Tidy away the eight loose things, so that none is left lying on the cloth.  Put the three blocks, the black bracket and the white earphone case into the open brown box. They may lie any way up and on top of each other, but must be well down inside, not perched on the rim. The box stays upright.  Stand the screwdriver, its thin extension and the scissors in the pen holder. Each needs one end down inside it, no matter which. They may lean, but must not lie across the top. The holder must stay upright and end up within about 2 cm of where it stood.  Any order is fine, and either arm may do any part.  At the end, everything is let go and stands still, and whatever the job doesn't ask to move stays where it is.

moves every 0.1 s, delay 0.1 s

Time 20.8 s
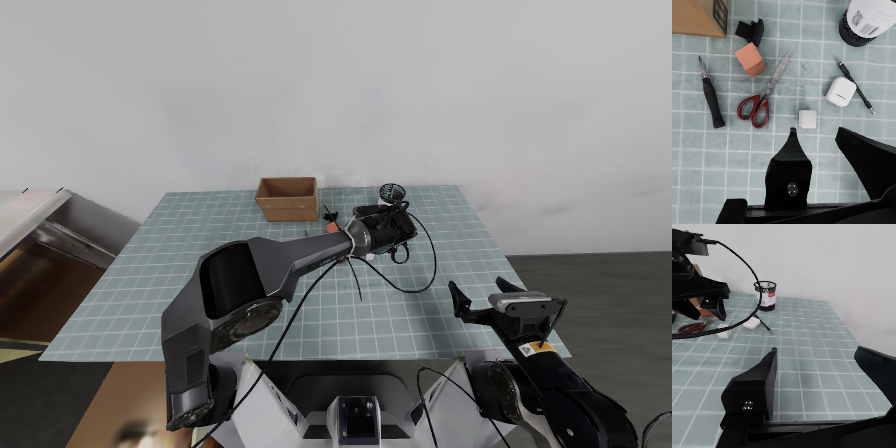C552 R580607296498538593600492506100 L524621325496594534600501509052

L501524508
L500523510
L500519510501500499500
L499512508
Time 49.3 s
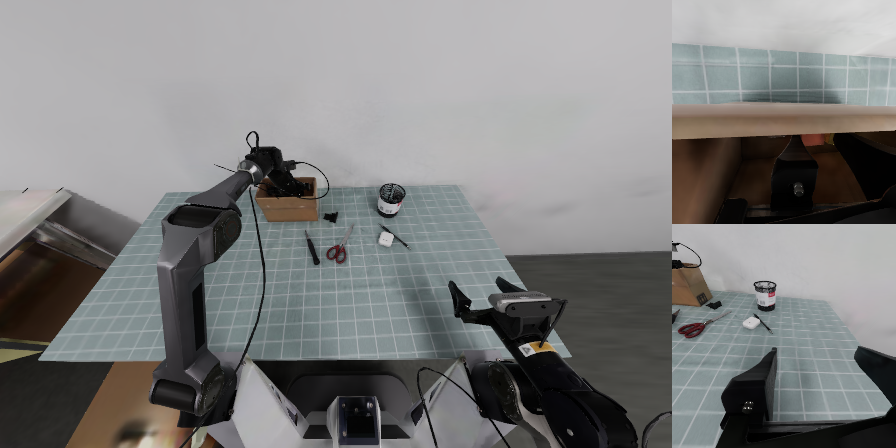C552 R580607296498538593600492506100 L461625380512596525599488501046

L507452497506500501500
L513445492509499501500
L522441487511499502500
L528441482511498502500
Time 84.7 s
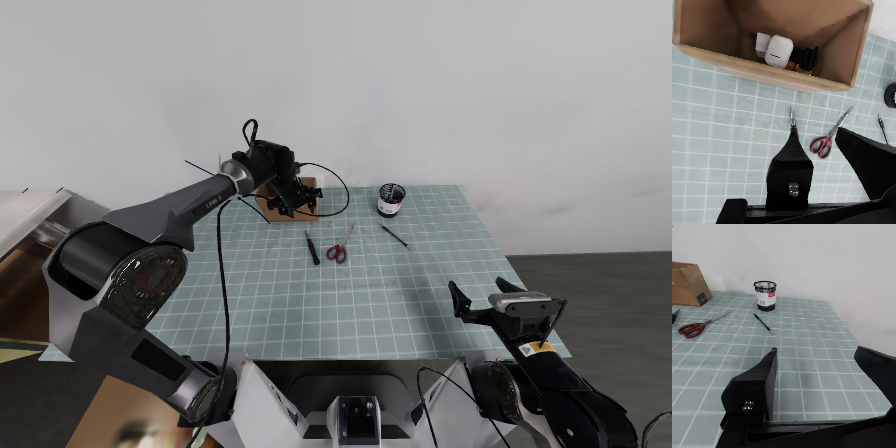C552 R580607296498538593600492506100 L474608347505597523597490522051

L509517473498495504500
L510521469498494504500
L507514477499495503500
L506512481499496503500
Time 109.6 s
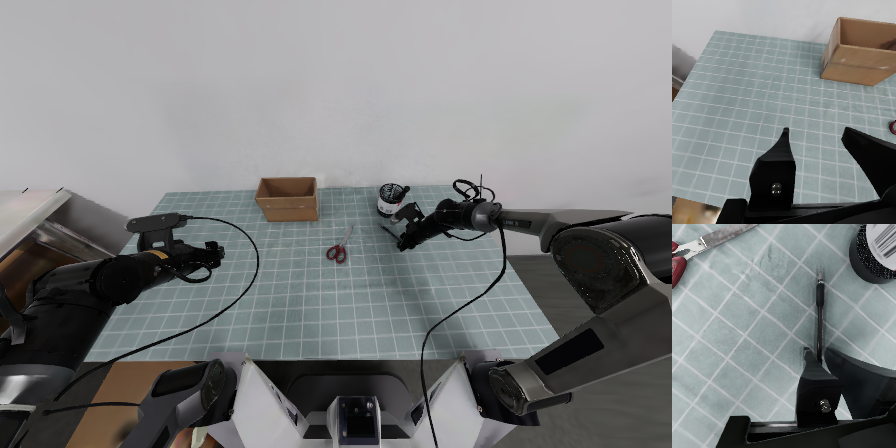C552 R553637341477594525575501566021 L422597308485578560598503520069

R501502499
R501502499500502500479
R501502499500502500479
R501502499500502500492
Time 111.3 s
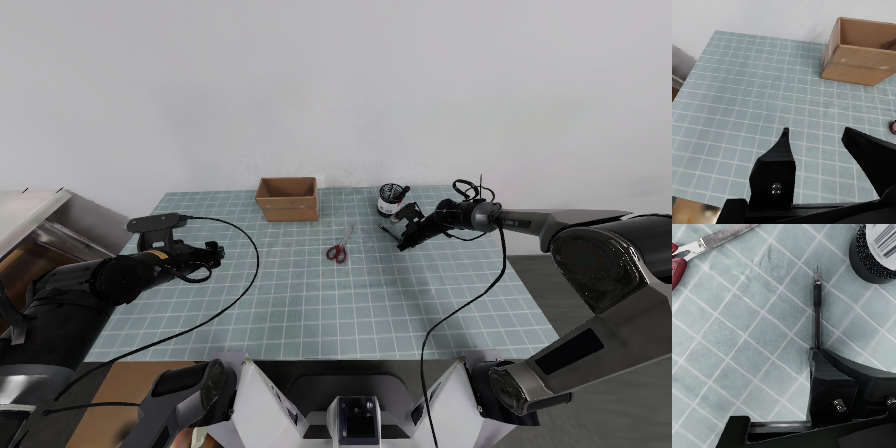C552 R553637341477594525576501565005 L422597308485578560598503520069

R502502499
R502502499
R501502499
R501502499
R501501499
R501501498
R501502498
R501502499
R501501498
R501501499
R502502499
R502502498
R501501498
R501501498
R501502498
R502493498
R502485496
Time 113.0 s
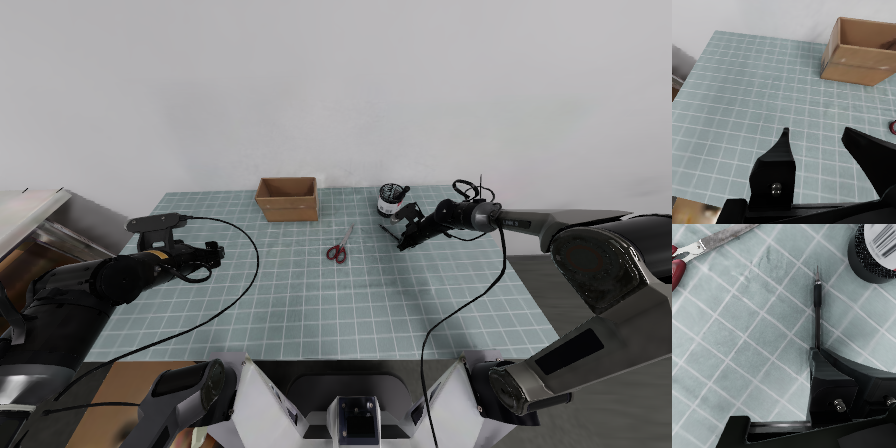C552 R553637341478594525576501565005 L422597308485578560598503520069

R503471495
R504458494
R503450497503495497495
R503446500506489494495
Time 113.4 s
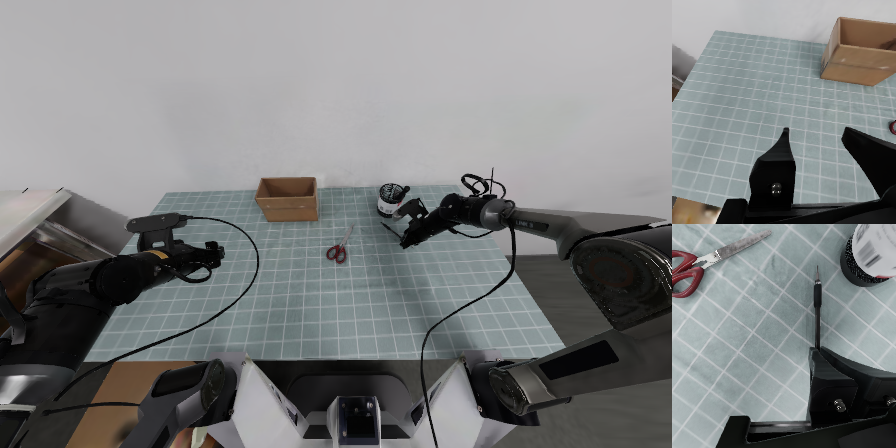C552 R554630339478594524576501565005 L422597308485578560598503520069

R503454508508485491495
R502461512509483489495
R502469516510481487495
R502472518510481487495
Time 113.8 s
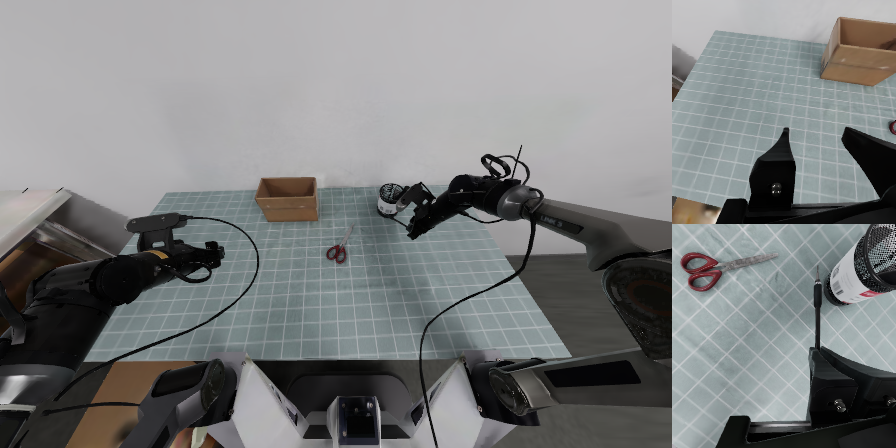C552 R555617342483594528564489576005 L422597308485578560598503520069

R502473520511481487495
R502475521510481487495
R502477521510481486495
R502479521509481485495
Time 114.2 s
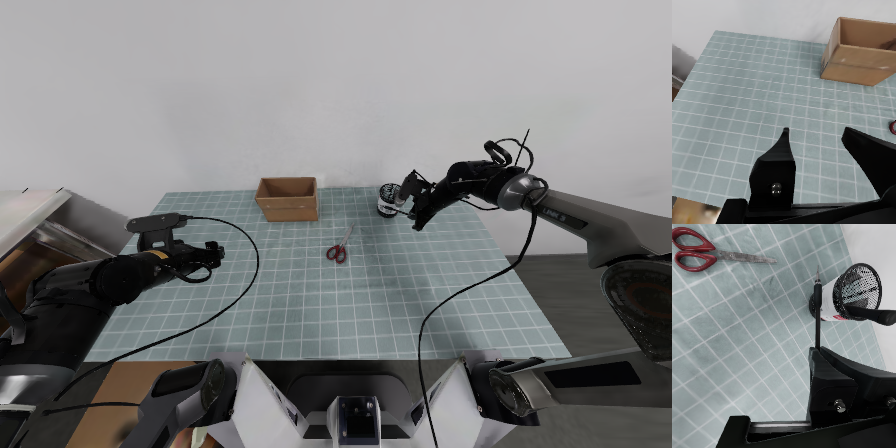C552 R555609349489593536544472585005 L422597308485578560598503520069

R502479521509481485495
R503479521509481485495
R503479521509482485495
R503480521509482484495
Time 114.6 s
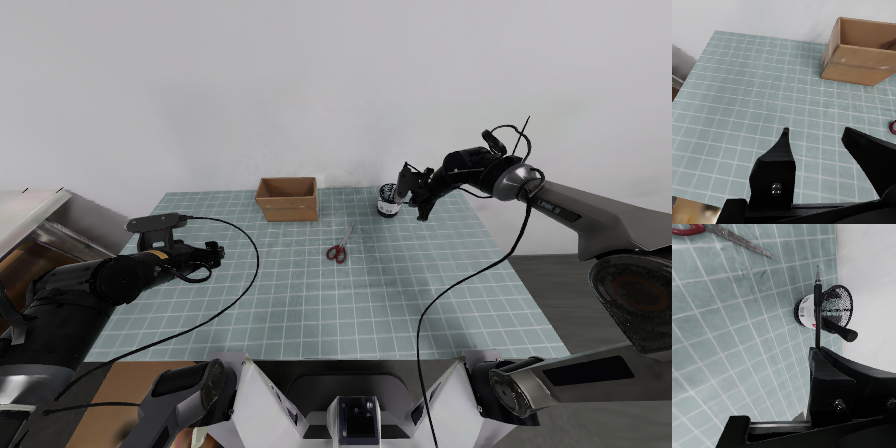C552 R555603356495590544520458589005 L422597308485578560598503520069

R502479521508482484495
R502479521508483483495
R502477520507483483495
R502477519507484482495
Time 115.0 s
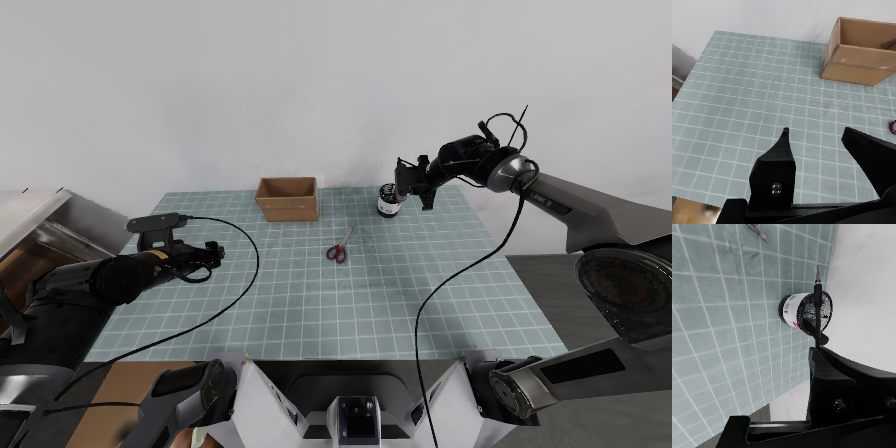C552 R556598363500586551494449586005 L422597308485578560598503520069

R502476518507485481495
R502476517507486480495
R501476516506487480495
R500476516506487479495
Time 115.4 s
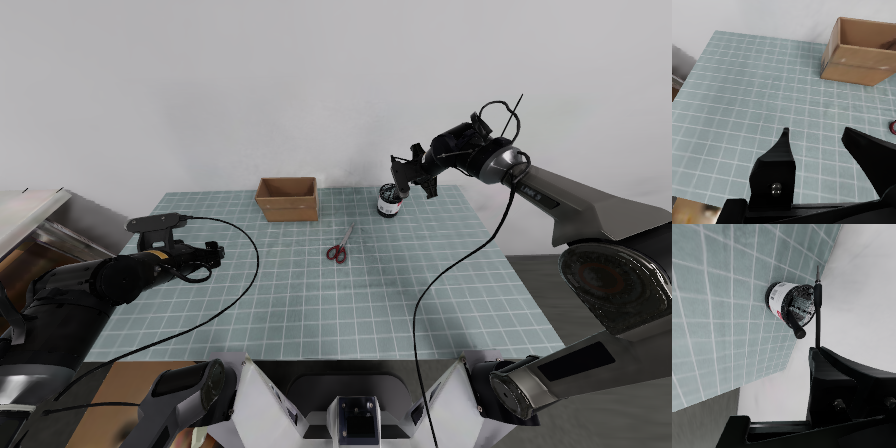C552 R556591369508581558468447579005 L422597308485578560598503520069

R500477515506488479495
R500478515506489478495
R500479515505490478495
R500480515505491477495
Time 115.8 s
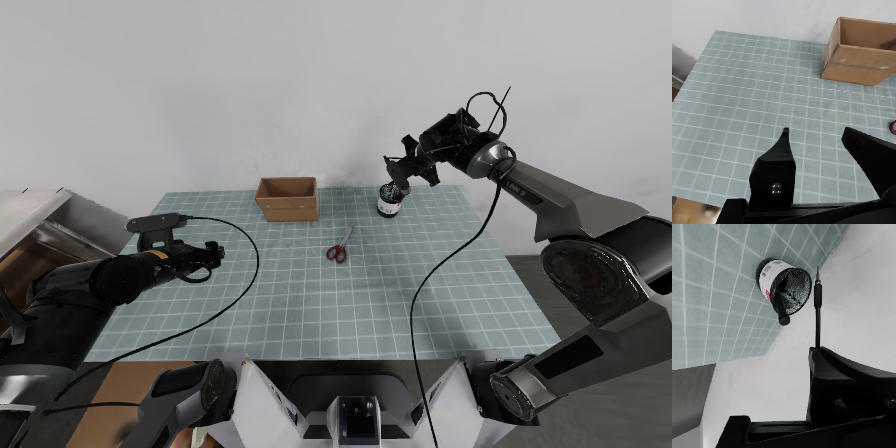C552 R555586374517575564446452569005 L422597308485578560598503520069

R500480515504491477495
R500481515504491477495
R501481515504492477495
R501481515504492476495
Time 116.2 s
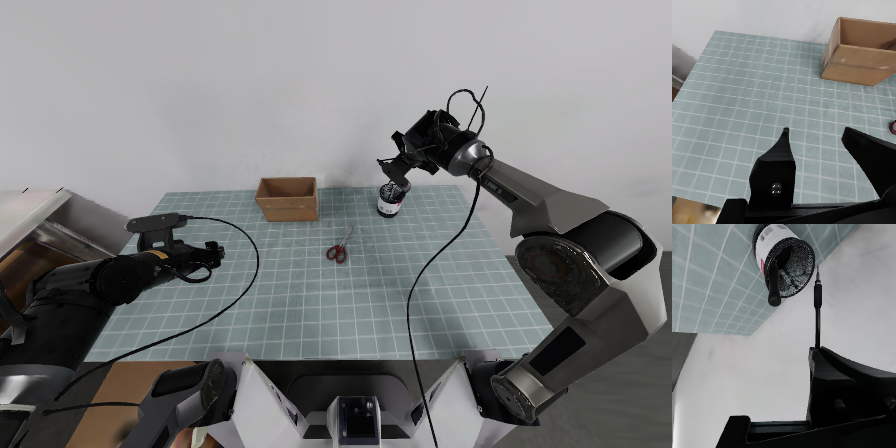C552 R553581380527565571426467559005 L422597308485578560598503520069

R501483516503493477495
R501484515503493478495
R501488510502496485495
R501491508502496486495
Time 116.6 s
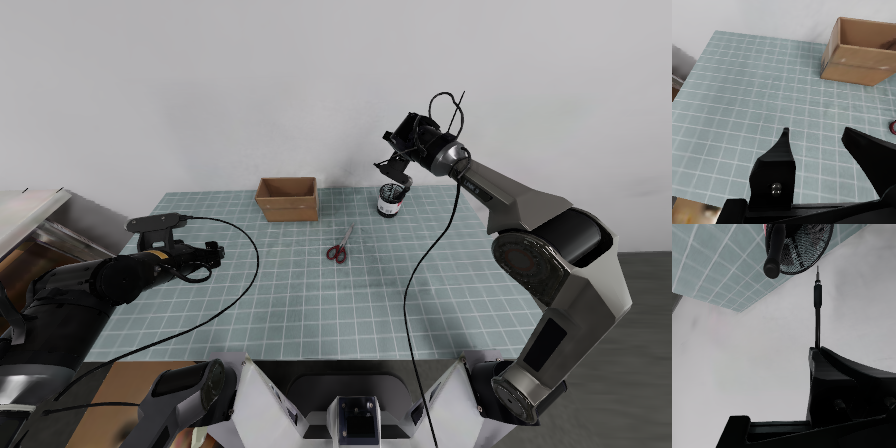C552 R552578384534557575416483551005 L422597308485578560598503520069

R501492508502497487495
R501493507502497489495
R501496505502498492495
R501498504501499494495
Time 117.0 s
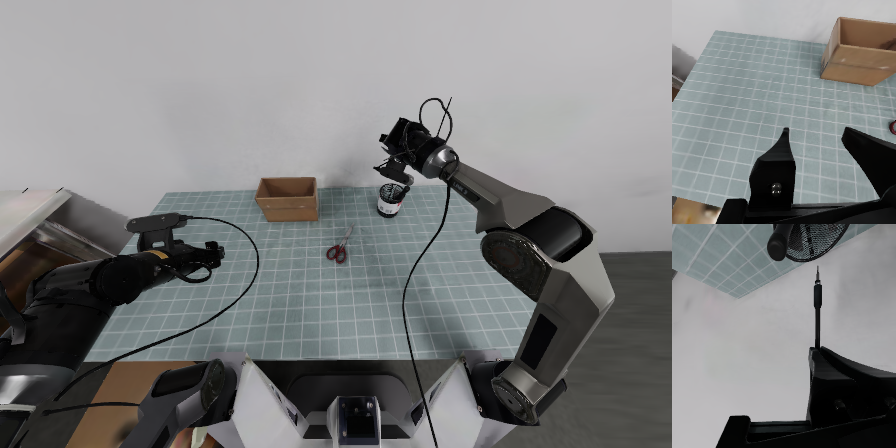C552 R552578387538552577412494548005 L422597308485578560598503520069

R500500504501499494495
R500502503501498494495
R500499502501499496495
R500497501
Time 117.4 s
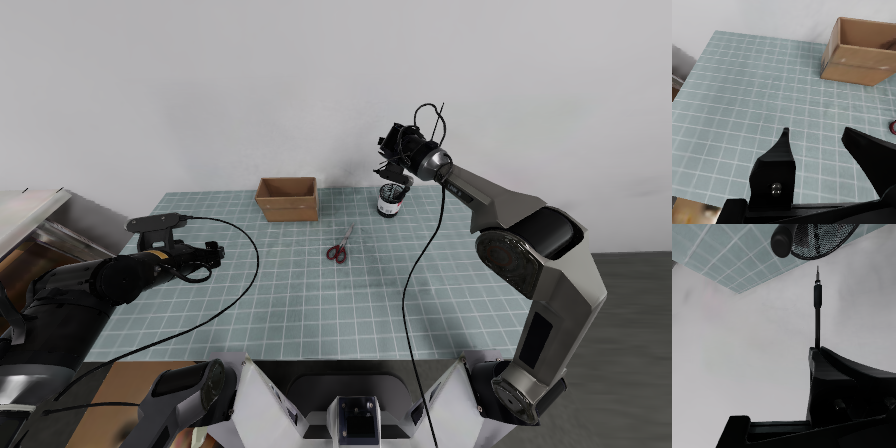C552 R552579388539550577412498547005 L422597308485578560598503520069

R500496501
R501495501
R501495501
R501494500
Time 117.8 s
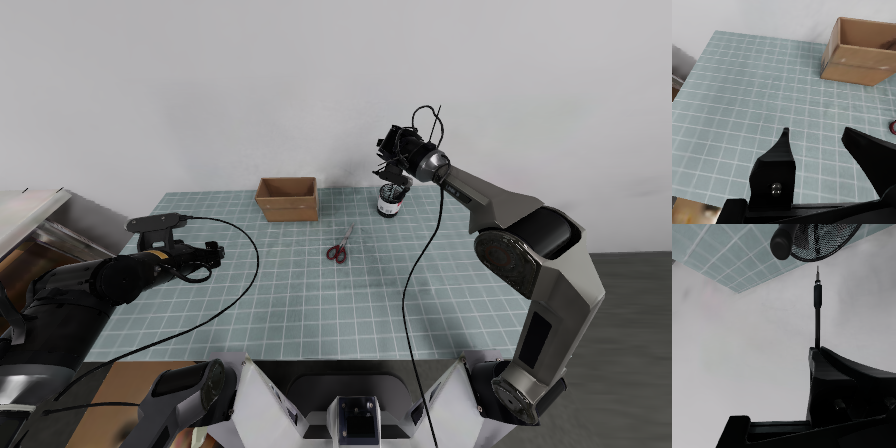C552 R552580388539550577411499546005 L422597308485578560598503520069

R501494500
R501494501
R501494500
R501494500
R501494500
R501494501
R501495501
R501495500
R501495500
R501495500
R500495500
R500495500
R501495500
R501495500
R501495500
R501495500
R501495500
R500496500
R501496500
R500497500
R500497500
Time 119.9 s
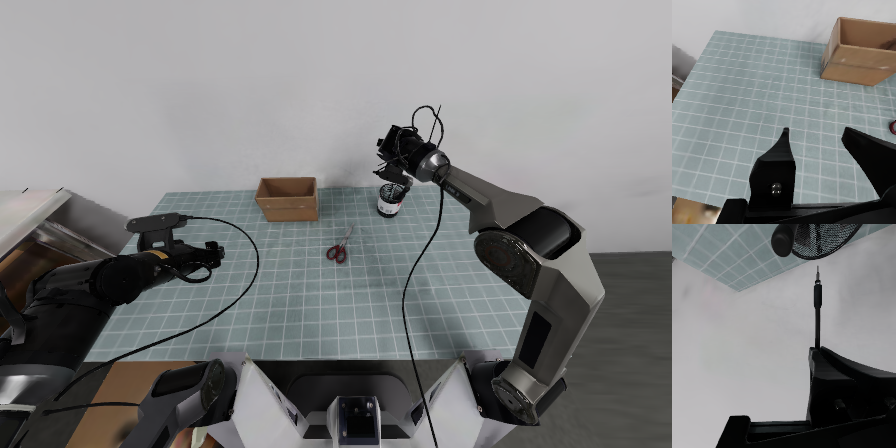C552 R552580388540550577411500546005 L422597308485578560598503520069

R499506499
R499515498
R497528496
R496536495
R496525496
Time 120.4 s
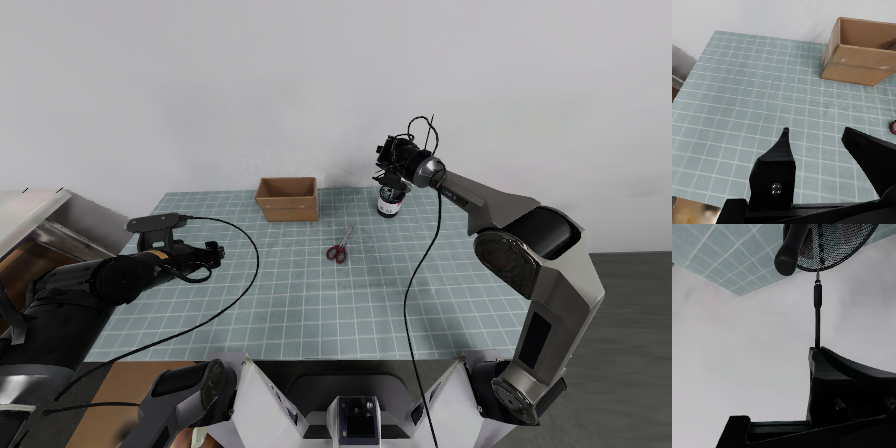C552 R552586387541549577412500547005 L422597308485578560598503520069

R496525497
R496530497
R497534496
R497536496
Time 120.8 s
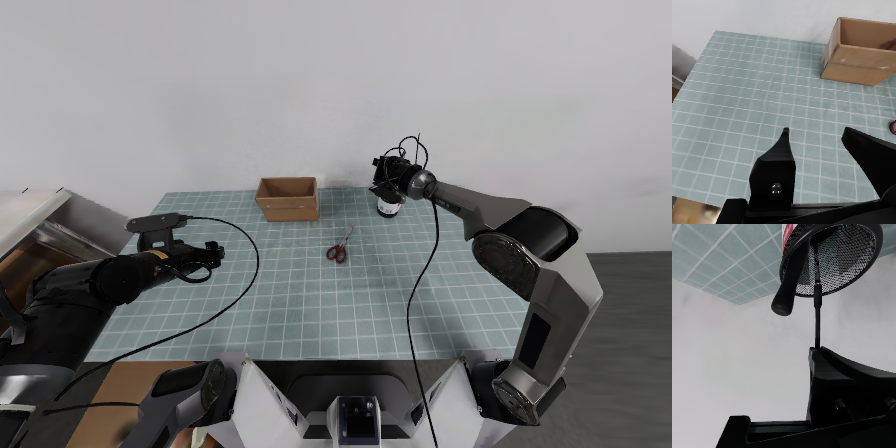C552 R550595385540549578411499546005 L422597308485578560598503520069

R497532497
R498528497
R499522497
R499519497
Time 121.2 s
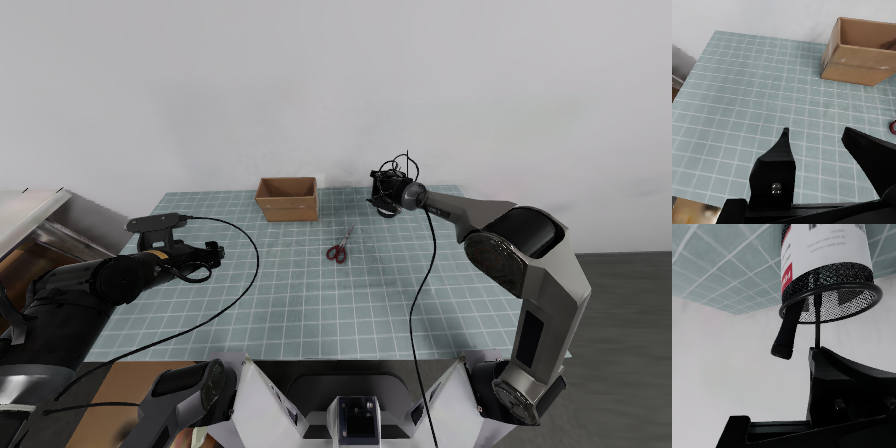C552 R550604385539548578411499546005 L422597308485578560598503520069

R499513498
R500508499
R501505499499500500518
R501505499499500500518
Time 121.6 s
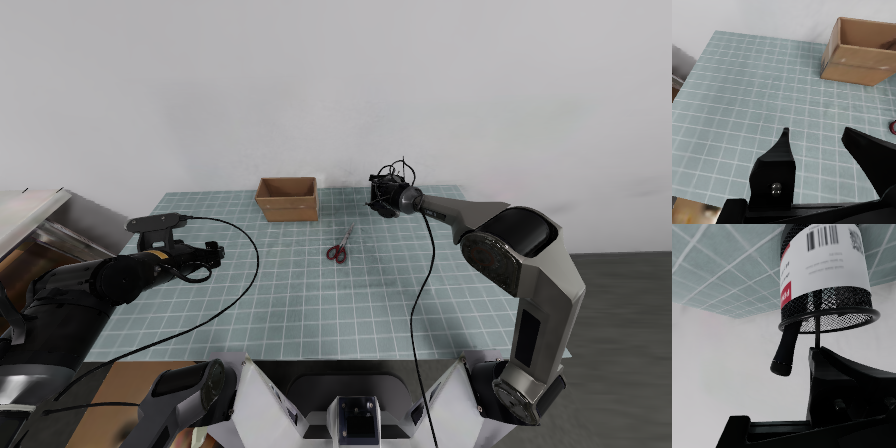C552 R549607384539548578411498546007 L422597308485578560598503520069

R501505499499500500513
R501505498
R501504498
R501504498
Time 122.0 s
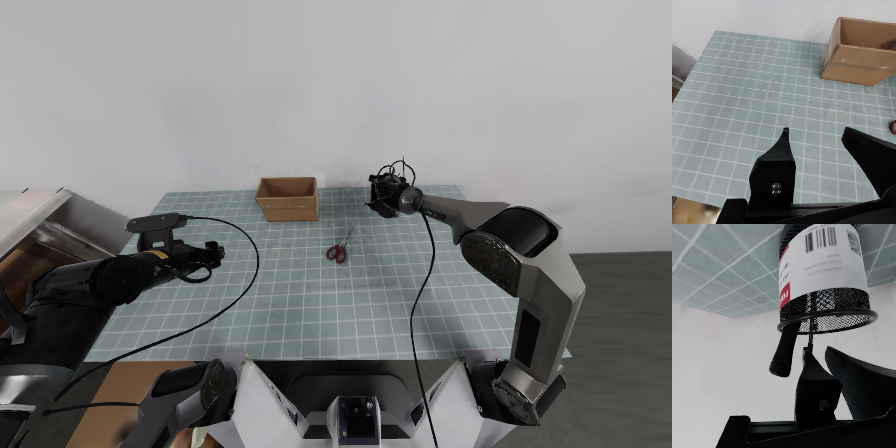C552 R549607384539549578411498545021 L422597308485578560598503520069

R501504499
R499499494
R496495490
R493487482
R491479475
R491474470
R491472467
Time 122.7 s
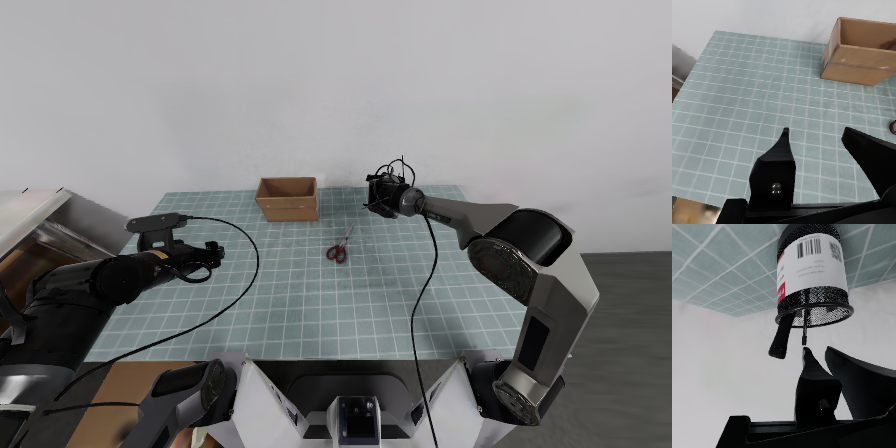C552 R546602379538548579410498544021 L422597308485578560598503520069

R488477465497502501506
R485481463495501502506
R487488468494501502500
R484498468492501503522
